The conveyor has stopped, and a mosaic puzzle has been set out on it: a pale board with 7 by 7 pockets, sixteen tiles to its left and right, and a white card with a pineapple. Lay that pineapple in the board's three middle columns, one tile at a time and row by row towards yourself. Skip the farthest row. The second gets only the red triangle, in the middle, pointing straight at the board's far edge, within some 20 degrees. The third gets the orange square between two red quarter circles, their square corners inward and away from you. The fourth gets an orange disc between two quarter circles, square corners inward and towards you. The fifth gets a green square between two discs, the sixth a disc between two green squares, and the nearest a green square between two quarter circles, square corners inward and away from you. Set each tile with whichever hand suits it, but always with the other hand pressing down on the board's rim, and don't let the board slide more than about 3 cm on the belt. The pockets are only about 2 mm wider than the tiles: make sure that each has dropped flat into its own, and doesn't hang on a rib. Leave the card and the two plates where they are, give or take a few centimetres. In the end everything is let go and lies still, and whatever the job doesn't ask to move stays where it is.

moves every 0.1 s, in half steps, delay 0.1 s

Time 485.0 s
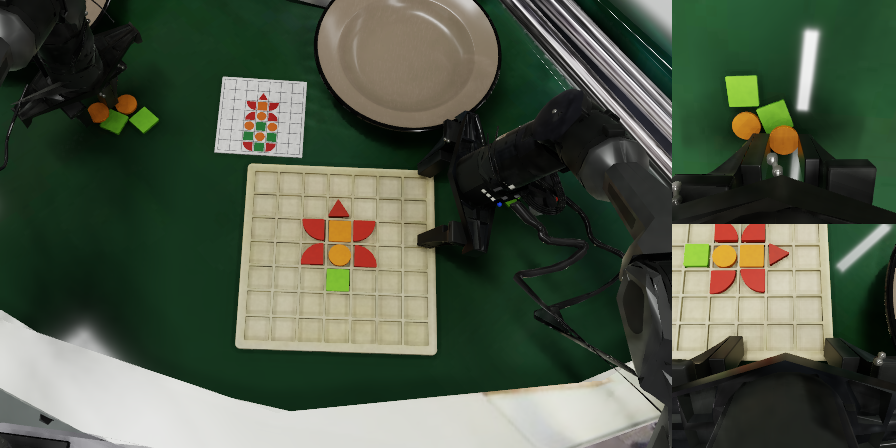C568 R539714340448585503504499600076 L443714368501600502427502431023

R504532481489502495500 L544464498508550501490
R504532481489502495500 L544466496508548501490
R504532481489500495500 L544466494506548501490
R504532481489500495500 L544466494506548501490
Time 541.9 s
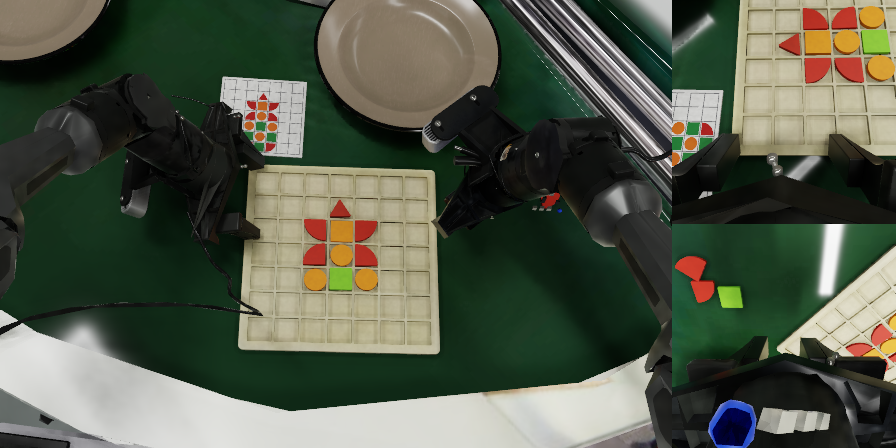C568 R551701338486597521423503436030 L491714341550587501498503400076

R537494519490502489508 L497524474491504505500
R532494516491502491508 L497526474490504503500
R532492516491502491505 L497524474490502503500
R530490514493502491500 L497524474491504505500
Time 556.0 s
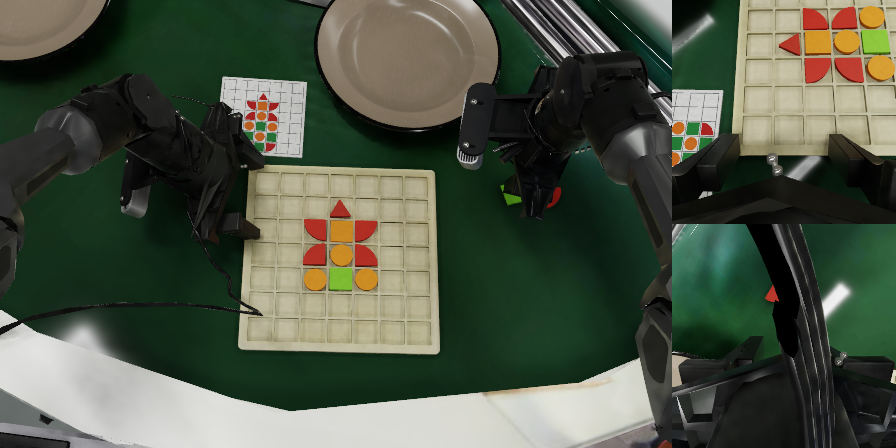C568 R564699344500599513486513402038 L491714341550587501498503400076

R503514494497450490500 L497526474491504505500
R503516494497450490500 L497524474490502503500
R503520492495450491500 L497524474490502503500
R503518494495466495500 L497526474491504505500
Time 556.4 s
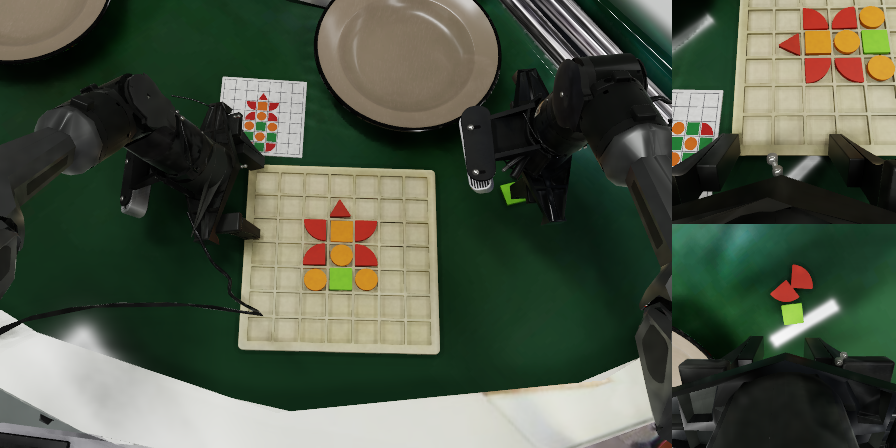C568 R564700343500599513515513402038 L491714341550587501498503400076

R503516494496482497500 L497526474491504505500
R503516496496494499500 L497524474490502503500
R503516496 L497524474490504503500
R503514496 L497526474491504505500
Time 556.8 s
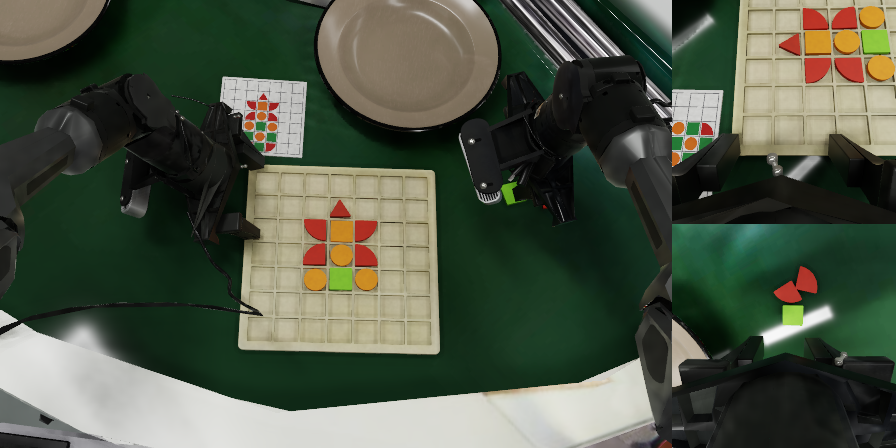C568 R564700343500599513526513404038 L491714341550587501498503400076

R503514496 L497524474491502505500
R503512496 L497524474490502503500
R503512496 L497526474490504503500
R503512496 L497526474491504505500
R503510496 L497524474491504505500
R503510496 L497524474490502503500
R504510497 L497524474490504503500
R504510497 L497526474491504505500
R502510498 L497524474490502503500
R502510498 L497524474490502503500
R504508497 L497526474491504505500
R504508497 L497526474491504505500
R502508498 L497524474490502503500
R502508498 L497524474490504503500
R504508497 L497524474491504505500
R504508497 L497524474491504505500
R504508497 L497526474490502503500
R504508497 L497524474490504503500
R503534496490500499500 L497524474491504505500
R503556496484500498500 L497524474490502503500
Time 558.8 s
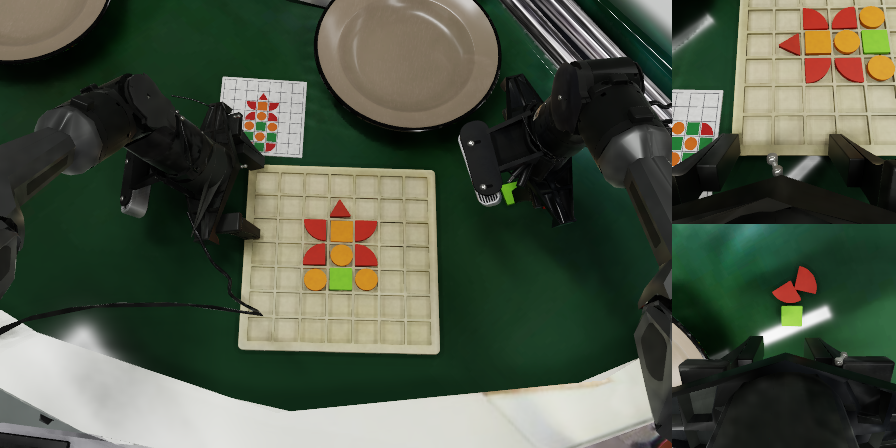C568 R564702343500599512526511404038 L491714341550587501498503400076

R503566496482500498500 L497524474490502503500
R504558497484500498500 L497526474491504505500
R502544502490500499500 L497526474491504505500
R503524504 L497524474490502503500
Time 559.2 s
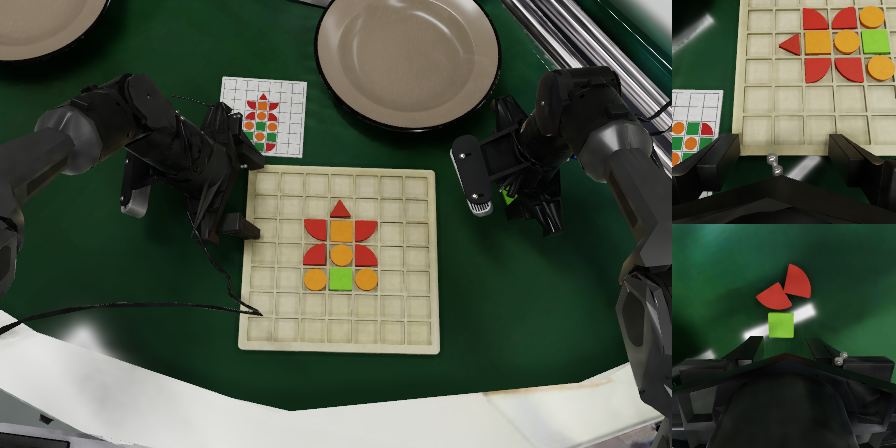C568 R564712342501600502526502404038 L491714341550587501498503400076

R501516504496500501500 L497524474490504503500
R501514504496500501500 L497526474491504505500
R502512502 L497524474490504503500
R502510500496502499500 L497524474490502503500
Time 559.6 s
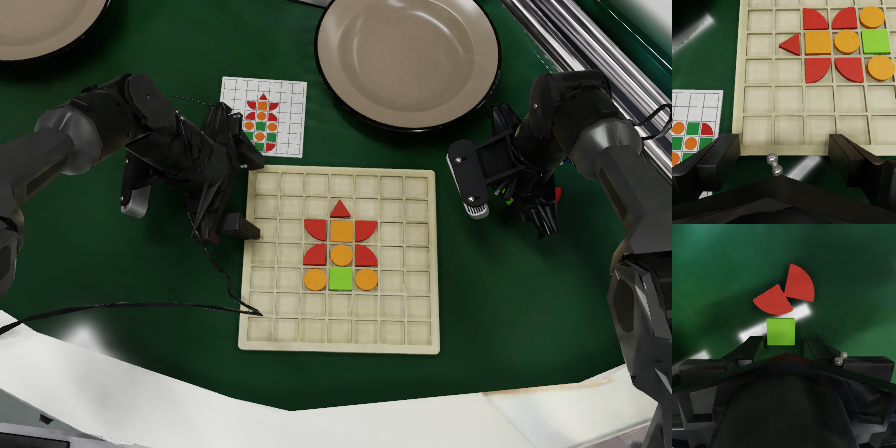C568 R564716342502600500527500404038 L491714341550587501498503400076

R502512498494502499500 L497524474491502505500
R501516496494502499500 L497524474491504505500
R501516492494502501474 L497524474490504503500
R503518490494502501474 L497524474490504503500
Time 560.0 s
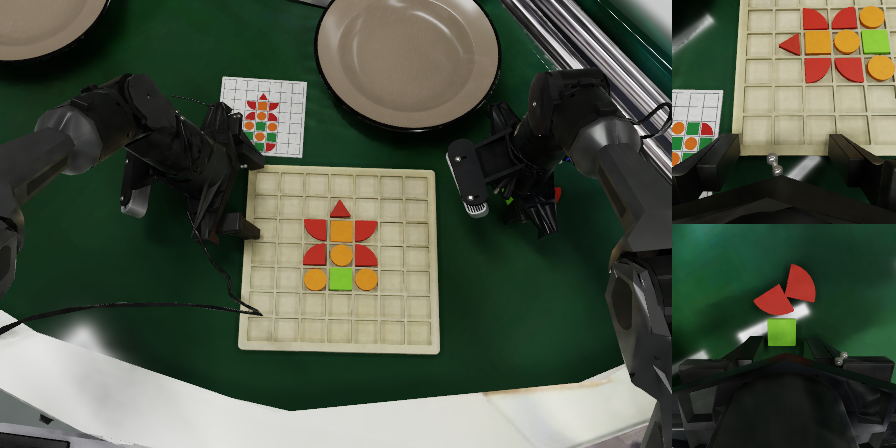C568 R565716342502600499527498404032 L491714341550587501498503400076

R503518492494502499486 L497526474491504505500
R501520492494502499489 L497524474491504505500
R503524490494502499489 L497524474490502503500
R502528488492502499489 L497524474490504503500
R502528488492502499490 L497524474491504505500
R502526488492502499490 L497526474490504503500
R502526488492502499490 L497524474490502503500
R502526488492502499490 L497524474491504505500
R502528488492502499490 L497524474491504505500
R502526488492502499490 L497524474490502503500
R502526488492502499490 L497524474490504503500
R502526488492502499490 L497526474491504505500
R502526488492502499490 L497526474491502505500
R502526488492502499490 L497524474490502503500
R502526488492502499490 L497524474490504503500
R502526488492502499490 L497526474491504505500
R502526488492502499490 L497524474491502505500
R501498494500500500490 L497524474490502503500
R500470500506500501490 L497524474490504503500
R500462500508500501490 L497526474491504505500
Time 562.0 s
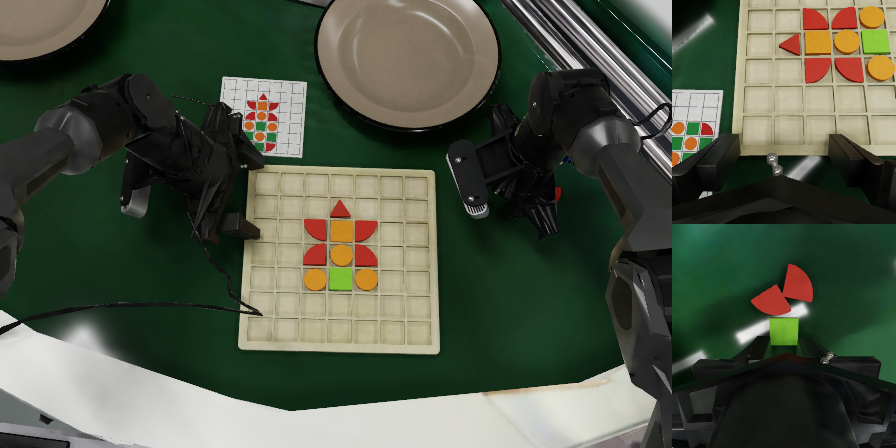C568 R565716342502600499527499404024 L491714341550587501498503400076

R500454500510500501490 L497526474490502503500
R498464498504516501490 L497524474490502503500
R496476499500532502490 L497524474491504505500
R492484499498546502490 L497526474491504505500
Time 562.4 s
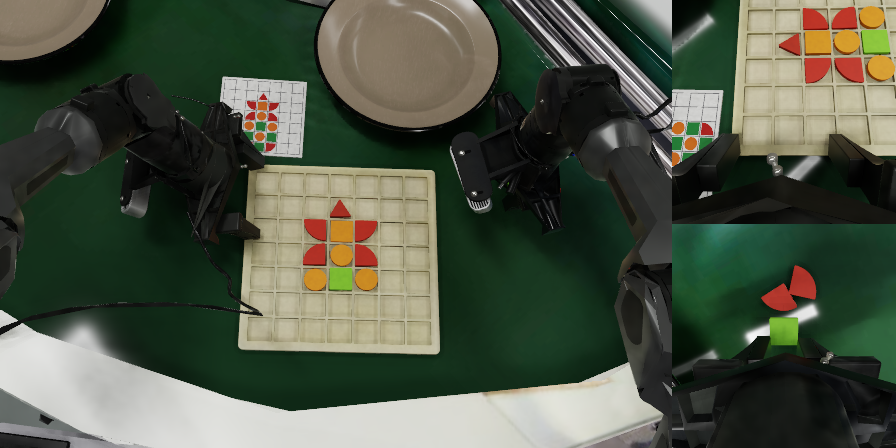C568 R564712343501600504524504403024 L491714341550587501498503400076

R488482502499552504490 L497524474490504503500
R486482504499552504490 L497524474490504503500
R487482506499552504490 L497524474490504503500
R487484506499550504490 L497526474491502505500
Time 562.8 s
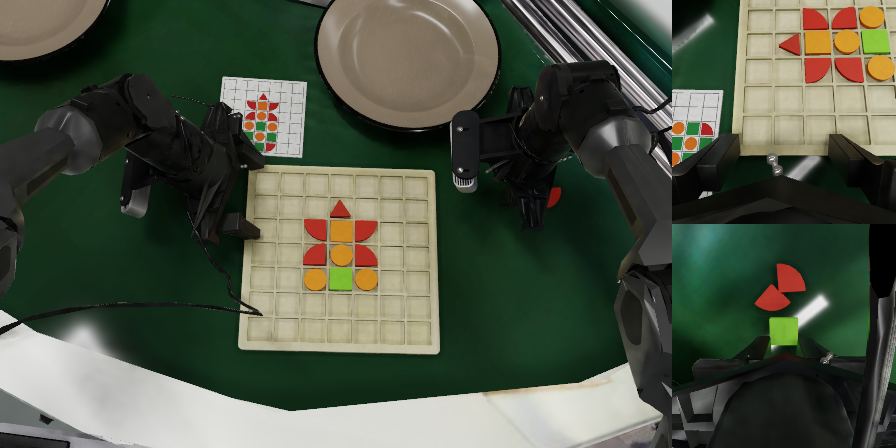C568 R564710344501600504496504400024 L491714341550587501498503400076

R484486504496550503490 L497524474491504505500
R484490504496550503490 L497524474490502503500
R484490504496552503490 L497524474490504503500
R486490504497552504490 L497526474491504505500
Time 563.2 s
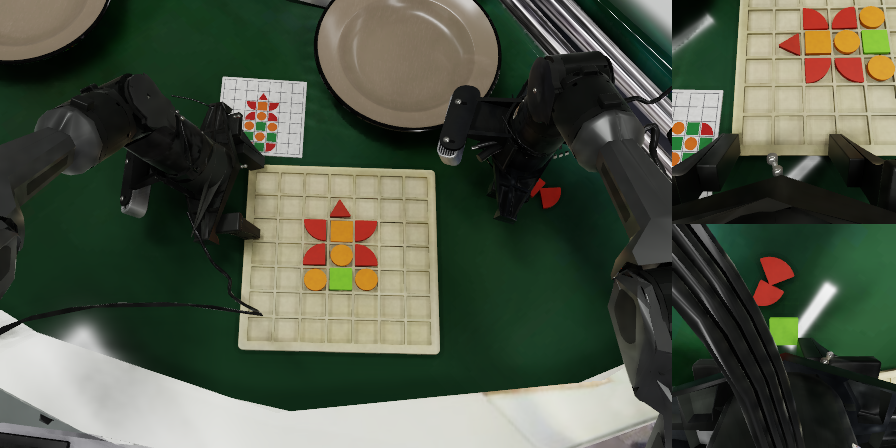C568 R561709345501600504468504405024 L491714341550587501498503400076

R486490504497552504490 L497524474491504505500
R487490506499552504490 L497524474490502503500
R487490506498552502490 L497524474490504503500
R487490506498552502490 L497526474491504505500
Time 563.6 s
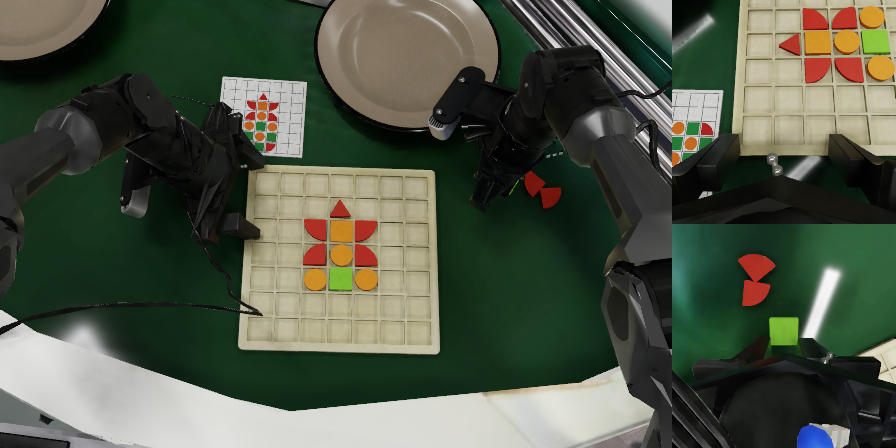C568 R559709346500600503442502418024 L491714341550587501498503400076

R487490506496550503490 L497524474491504505500
R487490506496550503490 L497524474490502503500
R487490506498550502490 L497524474490504503500
R487490506498552502490 L497524474491504505500
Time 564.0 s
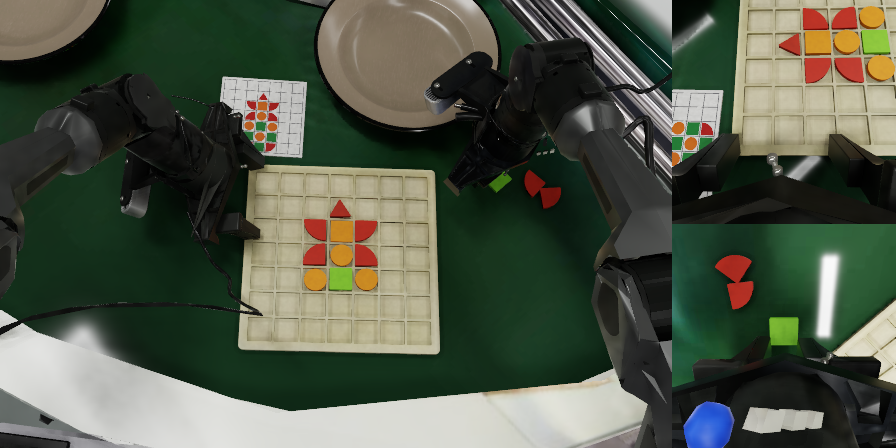C568 R557709347499600502422501437024 L491714341550587501498503400076

R487490506498552502490 L497524474491502505500
R487490508498552502490 L497524474490502503500
R489492508498552502490 L497524474490504503500
R489492508498550502490 L497526474491504505500
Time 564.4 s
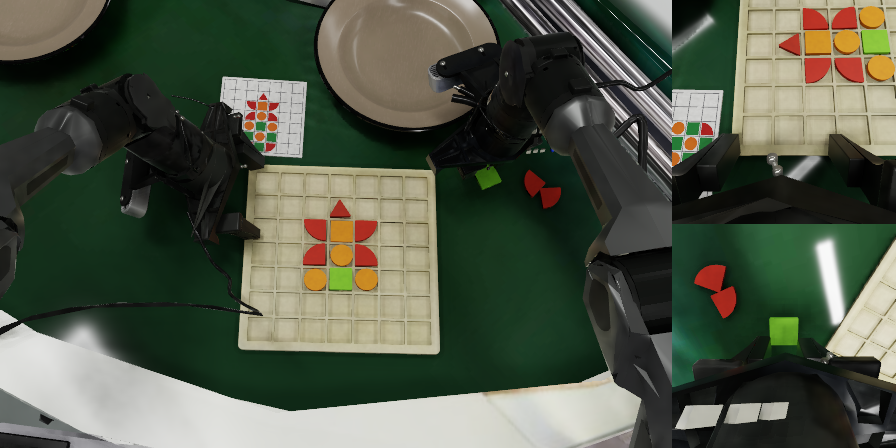C568 R555709349499600501407499462024 L491714341550587501498503400076

R489490506498550502490 L497524474491502505500
R487490506498550502490 L497524474490502503500
R487488506498552502490 L497526474490504503500
R491488505500536502490 L497526474491504505500
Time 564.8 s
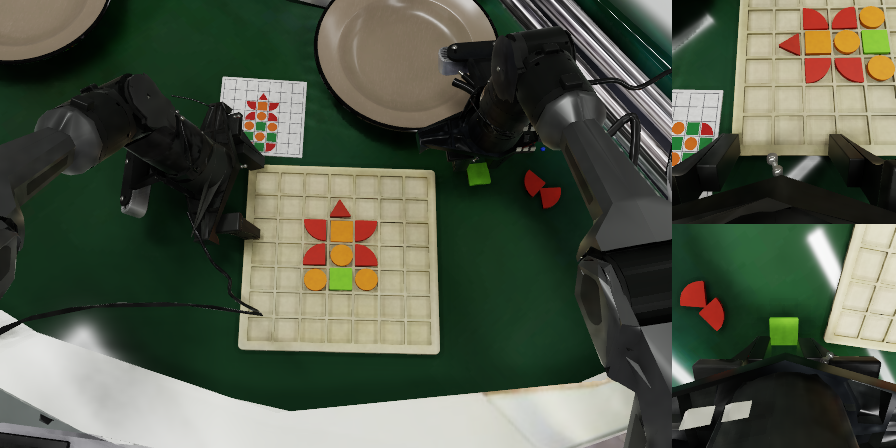C568 R553709350498600500401498490024 L491714341550587501498503400076

R494488503500518500490 L497524474491504505500
R496488501 L497524474490502503500
R496486501 L497524474490504503500
R496486501 L497526474491504505500
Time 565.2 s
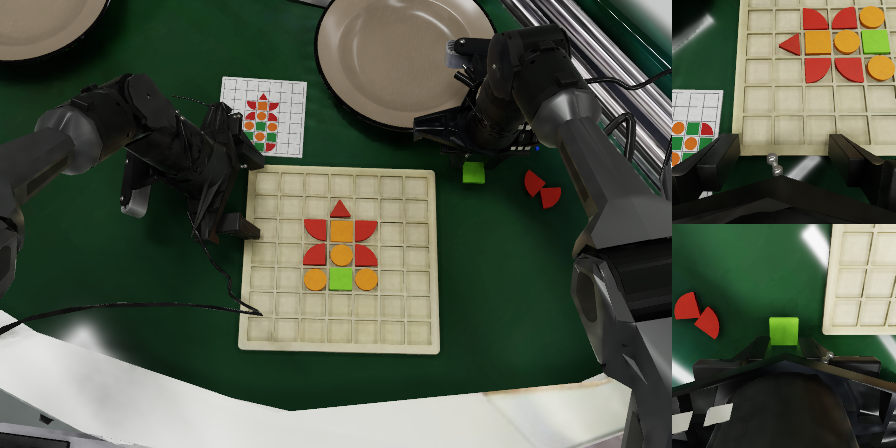C568 R553710351498600500400498501024 L491714341550587501498503400076

R496486501 L497526474490504503500
R496486501 L497524474490502503500
R496486499 L497524474491504505500
R496486499 L497526474491504505500
R496486499 L497526474490502503500
R496486501 L497524474490504503500
R498486500 L497524474491504505500
R498488500 L497524474491502505500
R498488500 L497524474490502503500
R498488500 L497526474490504503500
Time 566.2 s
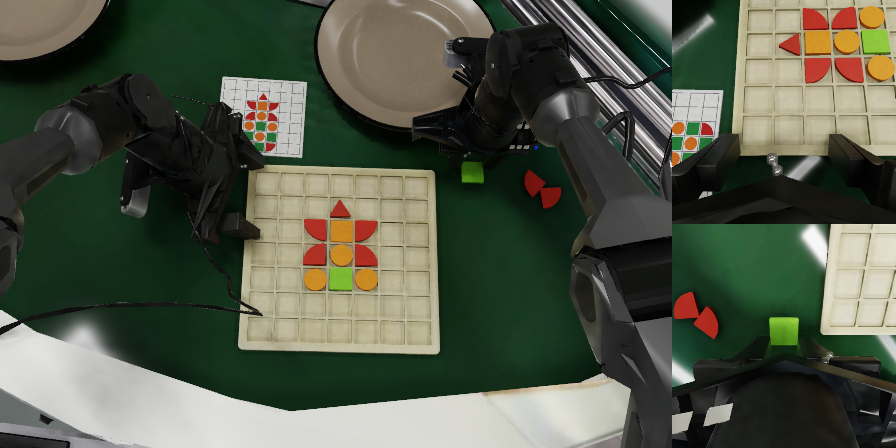C568 R552709351498600500400498501024 L491714341550587501498503400076

R498488500 L497526474491504505500
R500488500 L497524474491504505500
R500488500 L497524474490502503500
R500488500 L497524474490504503500
R498488500 L497526474491504505500
R500488500 L497524474490504503500
R500490502 L497524474490502503500
R500490502 L497526474491504505500
R500490502 L497524474491504505500
R479486481508504497490 L497524474490502503500
R460482459515506494490 L497524474490504503500
R451482452519506493490 L497526474491504505500
